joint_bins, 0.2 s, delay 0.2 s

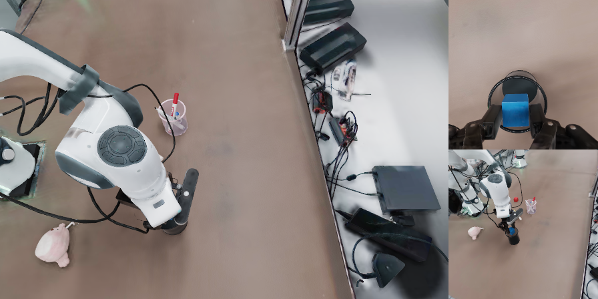R joints -6 12 -15 -128 4 140 -8, 508 -191 119, 0 -1 -100, -25 -97 1, 35. Camera 648 -402 863, 3 45 -89, 100 -7 0

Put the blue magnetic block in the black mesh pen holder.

127 135 129 127 132 136 125 0
